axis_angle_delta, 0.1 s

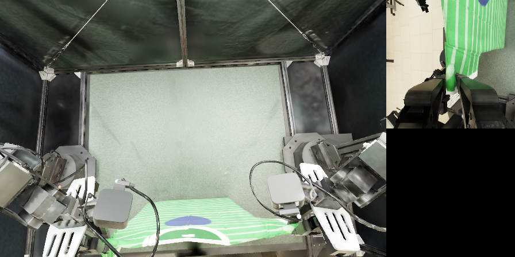R -162 -199 488, -50 30 -81, 85 0 -53, 12. L -166 160 506, -52 -31 -80, 84 -3 -54, 11. Camera -66 -8 996, 21 -1 -98, -5 -100 0

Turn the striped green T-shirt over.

right position: -0.2 0.4 -0.2; rotation: -0.88 -0.46 -0.09 0.4; gripper: 0.0
left position: -0.1 -0.4 -0.4; rotation: 0.97 -0.23 0.11 0.8; gripper: 0.0
